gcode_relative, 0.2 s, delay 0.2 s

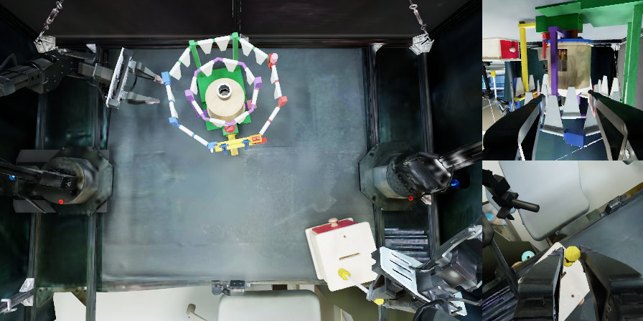R -234 -256 325, -60 38 -70, 52 85 1, 15. L 232 206 141, -21 -91 -35, 98 -21 -4, 46. Camera -20 6 857, 9 -2 -100, -1 -100 2

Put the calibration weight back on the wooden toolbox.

T1 G91 G1 X-1.0 Y-7.1 Z-3.1 A-0.1 B0.1 C1.3 S0.0
T2 G91 G1 X0.0 Y0.0 Z0.0 A0.0 B0.0 C0.0 S47.2
